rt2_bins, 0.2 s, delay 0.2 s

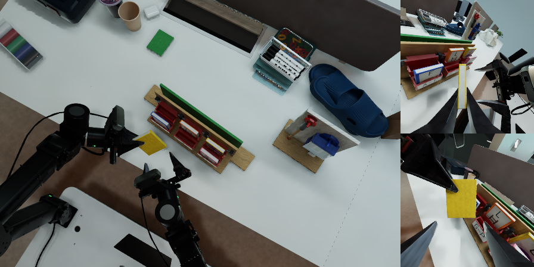R 290 92 141, 67 70 -25, 74 -59 34, 83. L 313 165 169, 44 -83 -34, -67 -56 49, 12. Camera 248 -73 1126, 17 10 -98, 48 -87 0

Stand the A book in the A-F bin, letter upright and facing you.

0 128 128 128 128 128 128 12 128 128 128 128 128 128 255
